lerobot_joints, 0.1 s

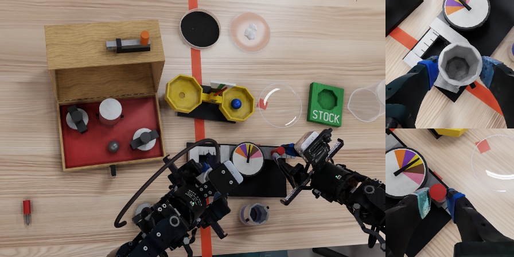R joints 15 50 -61 78 41 7 -3, 275 -140 48, 53 47 -71, 67 -74 0, 16. L joints -3 -28 50 89 -17 -8 23, 224 -3 57, 41 -59 -70, -82 -58 0, 43. Camera 152 207 873, 20 -20 -96, -4 -98 20
{"right_j1.pos": 14.8, "right_j2.pos": 50.1, "right_j3.pos": -61.1, "right_j4.pos": 77.7, "right_j5.pos": 40.7, "right_j6.pos": 7.1, "right_j7.pos": -3.4, "right_grip.pos": 18, "left_j1.pos": -3.3, "left_j2.pos": -27.6, "left_j3.pos": 49.9, "left_j4.pos": 89.0, "left_j5.pos": -17.2, "left_j6.pos": -7.8, "left_j7.pos": 22.7, "left_grip.pos": 47}

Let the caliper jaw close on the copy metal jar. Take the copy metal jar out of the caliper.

{"right_j1.pos": 14.6, "right_j2.pos": 50.5, "right_j3.pos": -61.2, "right_j4.pos": 78.0, "right_j5.pos": 40.7, "right_j6.pos": 6.9, "right_j7.pos": -3.7, "right_grip.pos": 0, "left_j1.pos": -3.2, "left_j2.pos": -28.0, "left_j3.pos": 49.6, "left_j4.pos": 90.4, "left_j5.pos": -17.5, "left_j6.pos": -7.9, "left_j7.pos": 24.2, "left_grip.pos": 0}
